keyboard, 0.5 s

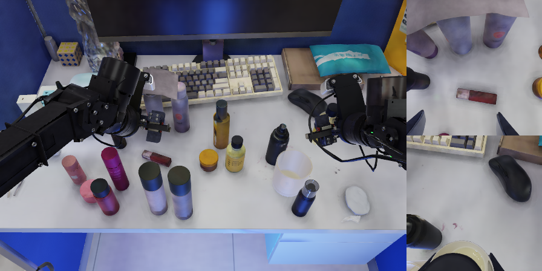R 258 551 447, -21 70 69, 96 0 29, 41. L -141 553 447, 13 82 56, 97 1 -24, 60. Camera 710, -1 80 60, 100 1 0

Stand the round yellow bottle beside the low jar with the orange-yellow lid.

R> a60 r22 s31 q9 x41
